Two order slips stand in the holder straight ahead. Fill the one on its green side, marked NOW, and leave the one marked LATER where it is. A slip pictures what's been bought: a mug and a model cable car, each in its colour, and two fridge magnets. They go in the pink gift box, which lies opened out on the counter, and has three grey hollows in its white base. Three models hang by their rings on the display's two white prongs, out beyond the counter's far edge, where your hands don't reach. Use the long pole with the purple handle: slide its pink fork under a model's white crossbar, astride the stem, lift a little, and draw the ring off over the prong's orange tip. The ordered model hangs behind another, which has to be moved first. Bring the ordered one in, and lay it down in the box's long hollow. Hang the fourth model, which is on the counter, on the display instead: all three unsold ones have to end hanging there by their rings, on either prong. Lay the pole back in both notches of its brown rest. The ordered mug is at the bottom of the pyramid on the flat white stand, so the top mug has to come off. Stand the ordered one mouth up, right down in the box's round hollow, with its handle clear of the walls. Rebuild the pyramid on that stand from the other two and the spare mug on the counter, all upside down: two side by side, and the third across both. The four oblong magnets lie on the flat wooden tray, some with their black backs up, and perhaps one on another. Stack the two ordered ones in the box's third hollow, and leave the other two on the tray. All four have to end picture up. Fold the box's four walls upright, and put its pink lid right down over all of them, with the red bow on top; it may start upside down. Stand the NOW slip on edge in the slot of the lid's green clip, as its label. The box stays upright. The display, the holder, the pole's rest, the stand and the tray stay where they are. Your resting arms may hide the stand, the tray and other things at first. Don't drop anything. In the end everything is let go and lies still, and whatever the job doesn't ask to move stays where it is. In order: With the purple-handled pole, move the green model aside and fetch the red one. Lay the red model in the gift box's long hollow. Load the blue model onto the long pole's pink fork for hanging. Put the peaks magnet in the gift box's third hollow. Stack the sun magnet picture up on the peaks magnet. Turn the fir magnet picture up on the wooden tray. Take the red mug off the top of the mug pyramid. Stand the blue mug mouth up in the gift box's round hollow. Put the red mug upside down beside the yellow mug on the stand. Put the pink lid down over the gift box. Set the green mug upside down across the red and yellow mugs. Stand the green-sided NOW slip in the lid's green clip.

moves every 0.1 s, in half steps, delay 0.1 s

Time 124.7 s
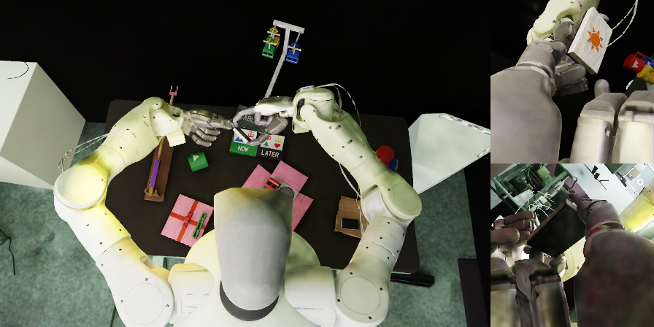C570 R499746363438552441565492424055e591733308 L483744366584477451540588527048e403706308

hold
R516496518508506496490e510490497
R550490550526516487490e526472493
R558486556530518485490e530470491
R530492529515510494490e515486494
R508500506
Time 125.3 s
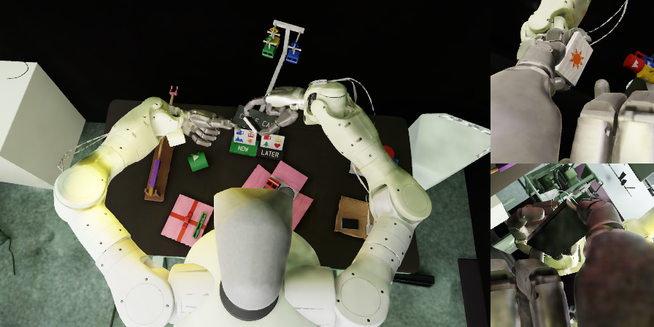C570 R507744371437564456557500418055e595729307 L483744366584477451540588527048e403706308

hold
hold
hold
R522500527513510493490e510488497
R574490584543528478490e530464488
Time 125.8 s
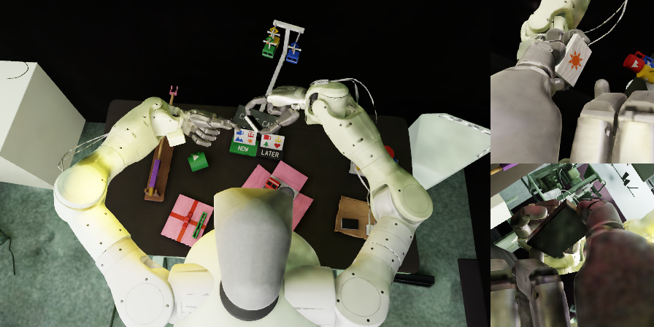C570 R508745372437566459556501417055e596728306 L483744366584477451540588527048e403706308

R620472618562538470490e542448480
R606466592550530476490e535458482
R547482537520514491490e515482491
R508496506
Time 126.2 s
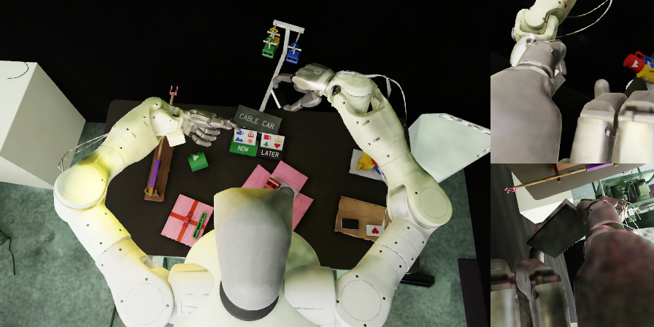C570 R527741391445583497539523411055e602720303 L483744366584477451540588527048e403706308

hold
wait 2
L507502501500500497500e502504501
L526504500497496490500e503518505
L549504503493490479500e508534509
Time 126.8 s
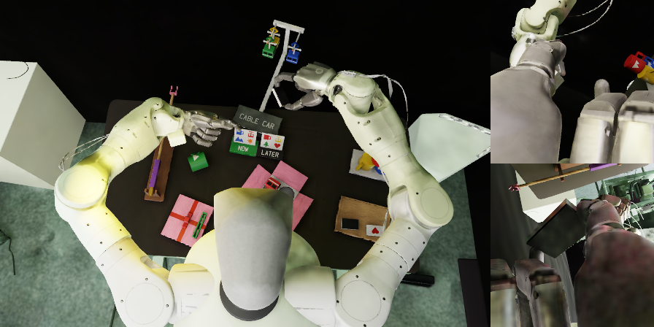C570 R527740391445583498539523411055e603720303 L484744366584475452541587527048e404708308

L565508505490486471500e514550511
L573508507486480466500e517566511
L574508510483476461500e518578506
L566510514478470457500e522586502
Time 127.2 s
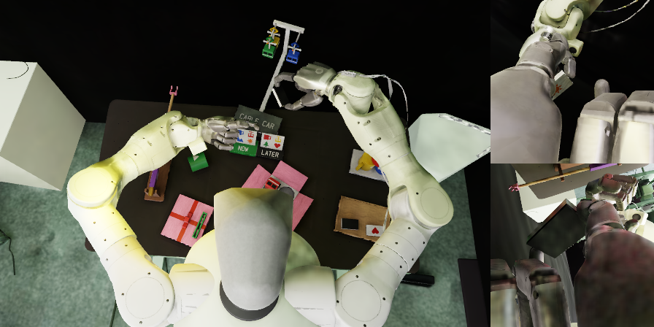C570 R527740391445583498539523411055e603720303 L498746367581453466556578526048e406719310

L555512518475466457500e522590492
L538514523474462462500e521590483
L521520525475460465500e519588476
L503526525475460470500e518578471
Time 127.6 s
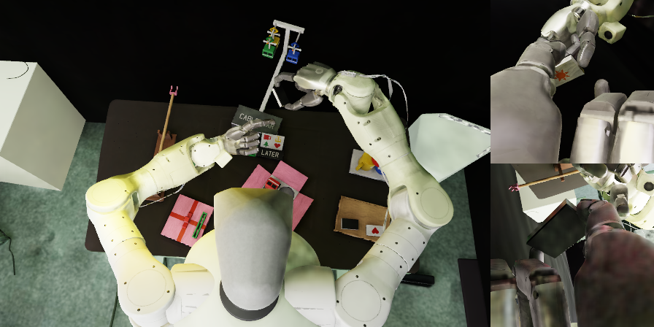C570 R527740391445583498539523411055e603720303 L509750371568427497570564531048e410738308

L491530524477462474500e515568468
L485530519479468478500e514558470
L484524513483476486500e510542475
L488514508491484493500e505524484
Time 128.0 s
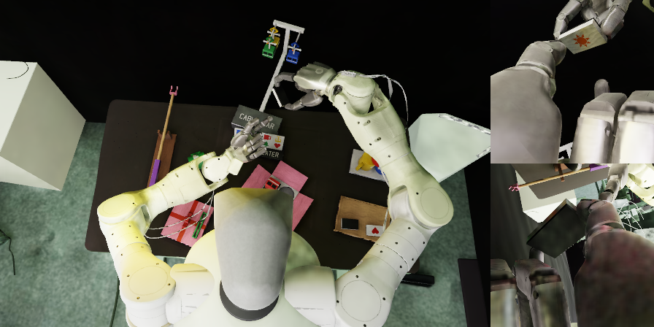C570 R527740391445583498539523411055e603720303 L508755374551418525572557540048e414751302

L495506503497494498500e502508494
hold
hold
hold
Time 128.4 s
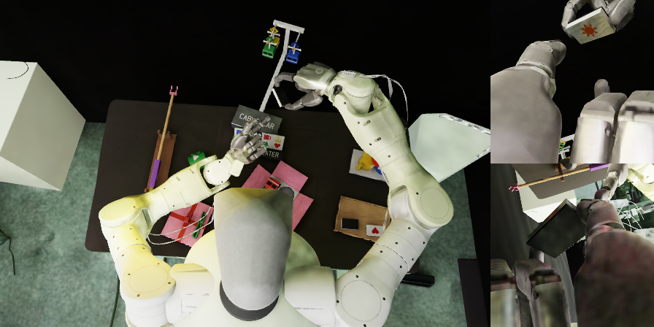C570 R527740391445583498539523411055e603720303 L508757375548418530571557542048e415754301

hold
L518484512499494494500e519508505
L554448535494484485500e560522517
L574424546487478477500e587526523
L558440533488484480500e573520517
L528474512495494491500e535508507
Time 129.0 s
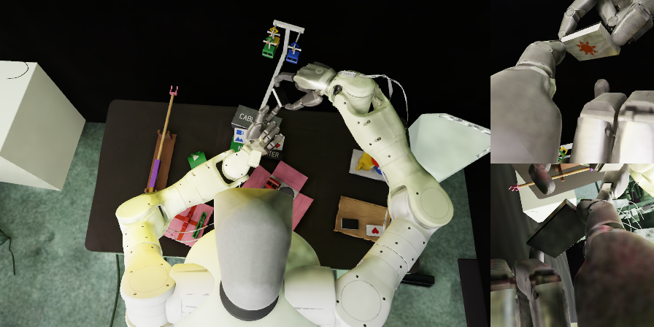C570 R527740391445583498539523411055e603720303 L519746382535415540572551547048e425757303

L505496504
hold
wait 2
L501490506
L503478510498500499500
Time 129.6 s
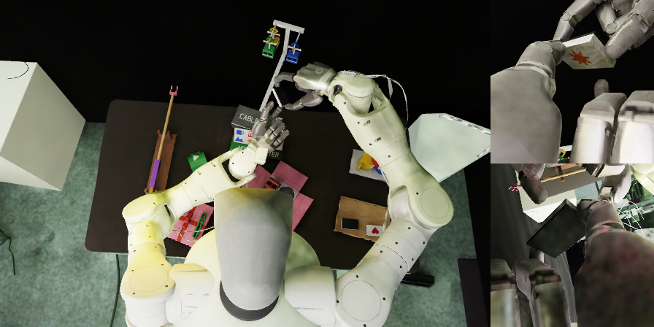C570 R527740391445583498539523411055e603720303 L521744383532415541572550547048e429758304

L504476511496500499500
L503486505
L502496501
hold
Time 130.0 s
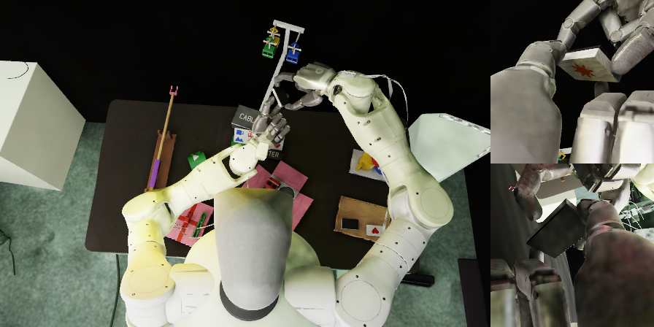C570 R527740391445583498539523411055e603720303 L521740385532416543572551547048e429757305

hold
L500500500500500500460
L500500500500500500460
L500498500501500498470
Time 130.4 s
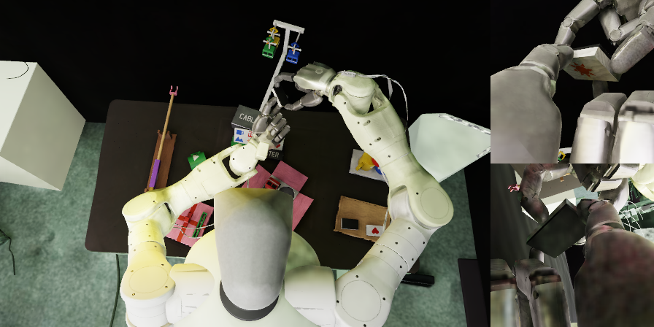C570 R527740391445583498539523411055e603720303 L521740385532416543572551547033e429757305

L500498500501500498470
L500498500500500500470
hold
hold
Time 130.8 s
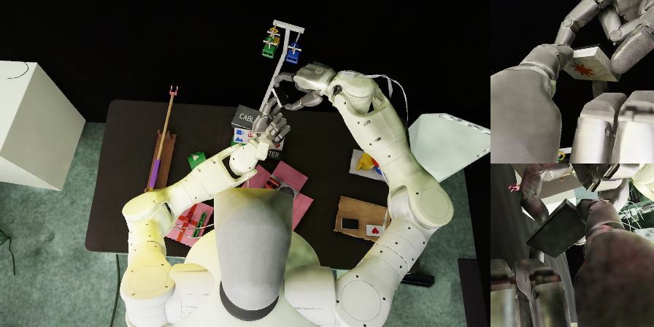C570 R527740391445583498539523411055e603720303 L521740385532416543572551546033e429757305

hold
hold
R502500501501500498516
R502500501501500498516
R500500500500500500515
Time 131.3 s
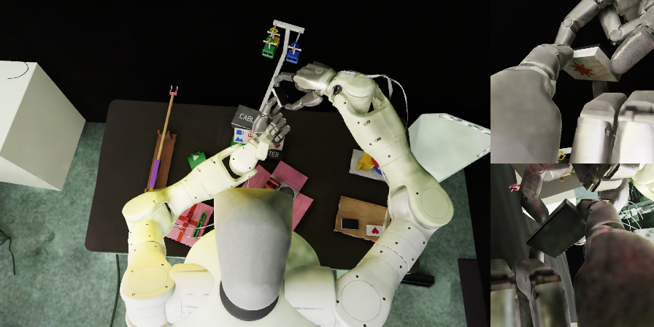C570 R527740392445584498539524411060e603720303 L521740385532416543572551547033e429757305

hold
hold
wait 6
R519476502e504488498
R554428502e512466494
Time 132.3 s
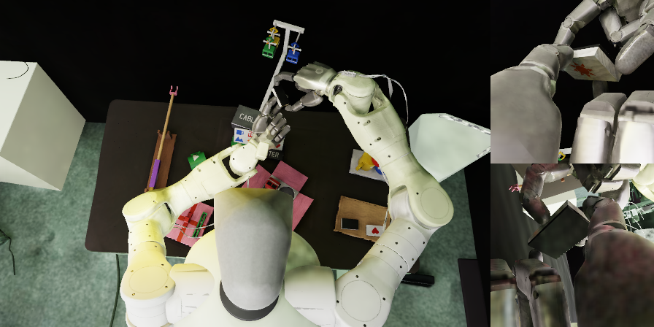C570 R528739391445583498539523411066e603719303 L521740385532416543572551547033e429757305

R563416501e515462491
R530458501e507482495
R506492499
hold
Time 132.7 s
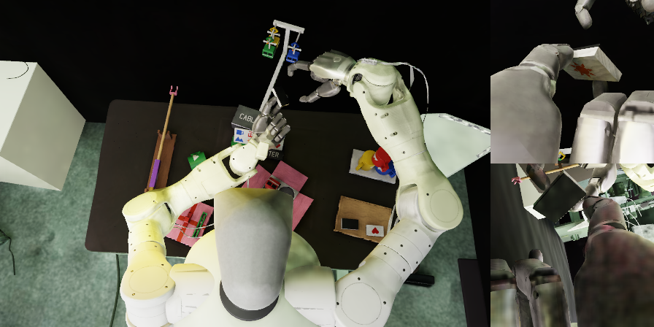C570 R536728392445583498539524411066e605714302 L521740385532416543572551547033e429757305

hold
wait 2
L487512510508500509490e493498499
L459540529525500530490e478492498
L438564540531502548490e468488498
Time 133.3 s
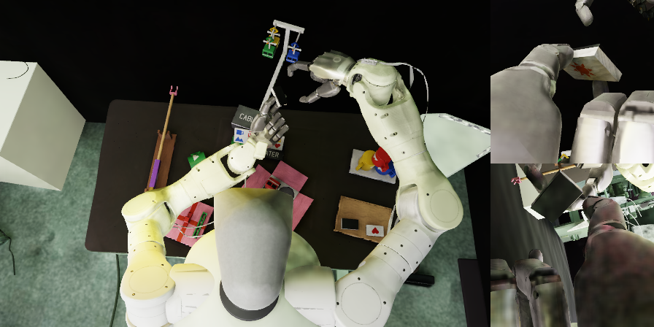C570 R536728391445583498539524411066e605714301 L519743386537415538569553550033e428757305

L445560531523504541490e472490496
L474528513509502517490e488496498
L496504502
hold
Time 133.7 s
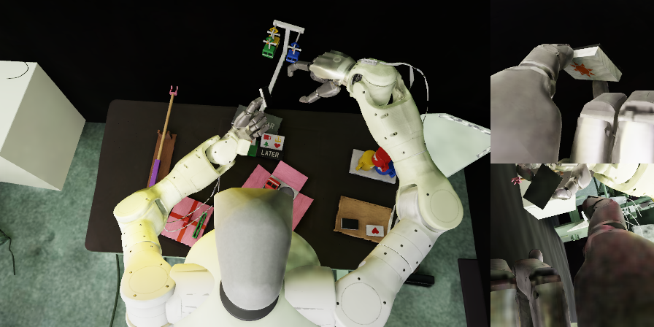C570 R536728391445583498539524411066e605714301 L511752391556421527558560556033e424755305

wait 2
L502500497500502503490e499498502
L514502488504504508490e499498502
L530506478507508513490e500496503
L543510465511514519490e501494506
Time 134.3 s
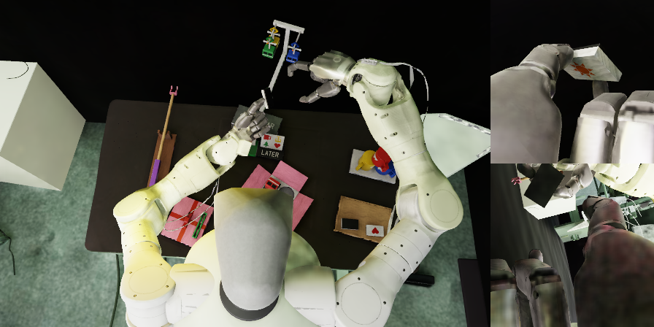C570 R536728391445583498539524411066e605714301 L513752390559423524556561556033e424754305

L553516453516518525490e499490507
L560524443518520532490e498488509
L563530433520522536490e498488509
L561538426523524539490e498486509
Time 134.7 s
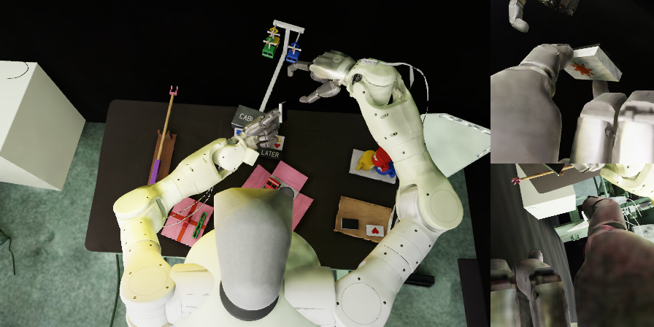C570 R536728391445583498539524411066e605714301 L524756379576436506551565556033e424752307

L559550419528526542490e498484512
L551558416531526545490e498482512
L543566414534526545490e498482512
L533574414537526547490e498480512
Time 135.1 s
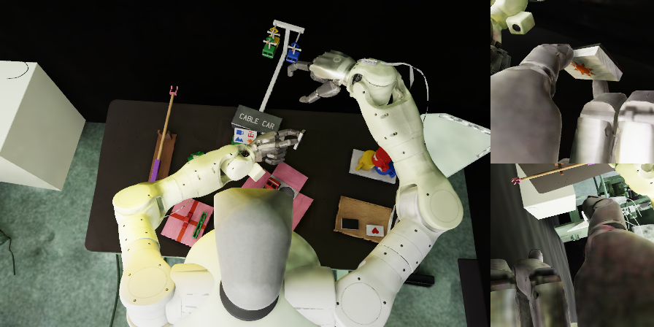C570 R536728391445583498539524411066e605714301 L535768362591465478540568562033e423749309

L522578418538526548490e498478512
L508582422540528547490e498478512
L496582428542528544490e497478510
L487580436543526539490e497478510
